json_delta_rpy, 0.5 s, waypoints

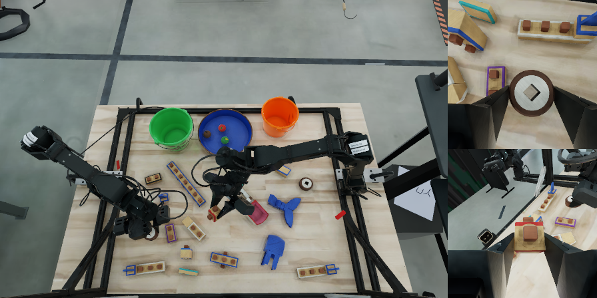R -121 43 194, -70 54 -47, 70 64 -31, 31. L -158 282 60, -43 -18 -88, -22 97 -9, 51. Camera -297 9 1021, 43 1 -90, -1 -100 -2

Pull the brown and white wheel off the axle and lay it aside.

{"right": {"position": {"x": -1.1, "y": 0.9, "z": 2.6}, "rotation": {"roll": -0.1, "pitch": 0.0, "yaw": 0.0}, "grip": 0.19}, "left": {"position": {"x": 0.2, "y": 18.0, "z": -5.4}, "rotation": {"roll": 4.9, "pitch": 2.6, "yaw": 1.4}, "grip": 0.45}}
